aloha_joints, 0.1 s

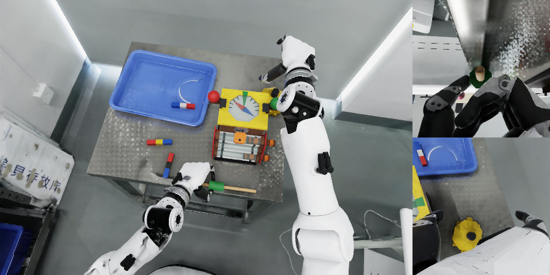R joints -79 -10 34 -57 41 37 37, 721 -117 234, 43 44 -79, 90 -27 34, 96, tips -4 71 216, -2 186 205, -15 117 145, -33 120 143, -51 125 142. L joints -26 -6 -35 -115 -94 49 -79, 412 -23 17, 4 -79 -61, 100 5 0, 25, tips 86 102 176, 87 158 181, 74 120 126, 90 120 117, 107 125 111. Camera 220 -48 799, 40 9 -91, 21 -98 0
[-0.452, -0.111, -0.605, -2.003, -1.644, 0.857, -1.380, 0.24, 0.086, 0.102, 0.176, 0.087, 0.158, 0.181, 0.074, 0.120, 0.126, 0.090, 0.120, 0.117, 0.107, 0.125, 0.111, -1.378, -0.177, 0.597, -0.994, 0.711, 0.641, 0.642, 0.91, -0.004, 0.071, 0.216, -0.002, 0.186, 0.205, -0.015, 0.117, 0.145, -0.033, 0.120, 0.143, -0.051, 0.125, 0.142]

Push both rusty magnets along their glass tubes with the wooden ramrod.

[-0.451, -0.114, -0.603, -2.000, -1.645, 0.856, -1.386, 0.39, 0.086, 0.099, 0.177, 0.088, 0.161, 0.182, 0.074, 0.120, 0.126, 0.090, 0.120, 0.117, 0.107, 0.125, 0.111, -1.378, -0.177, 0.597, -0.994, 0.711, 0.641, 0.642, 0.96, -0.004, 0.071, 0.216, -0.002, 0.186, 0.205, -0.015, 0.117, 0.145, -0.033, 0.120, 0.143, -0.051, 0.125, 0.142]
